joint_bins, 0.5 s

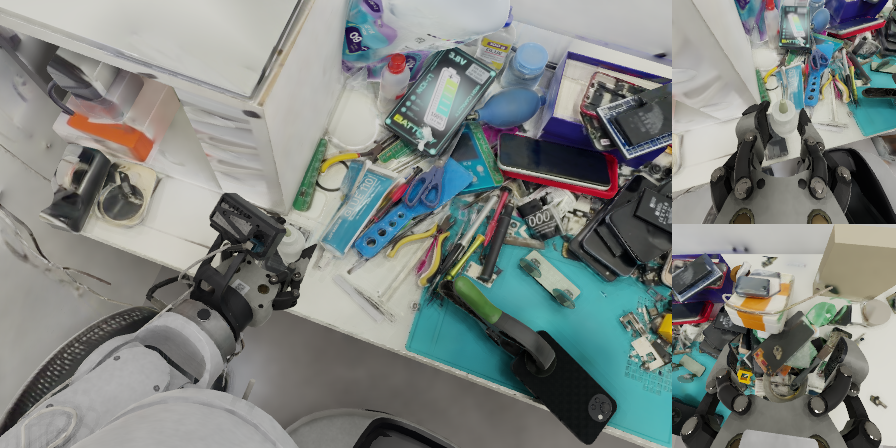R joints -90 -79 93 -126 -76 -3 64, 448 -241 159, 78 13 -62, 15 -99 -2, 121. L joints 153 -59 -104 -125 62 -1 10, 230 337 101, 88 -14 -45, -15 -99 0, 35. Camera 82 204 725, 29 15 -95, 44 -90 -1

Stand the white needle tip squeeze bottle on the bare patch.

128 128 128 128 128 128 128 255 100 141 154 125 147 120 110 0
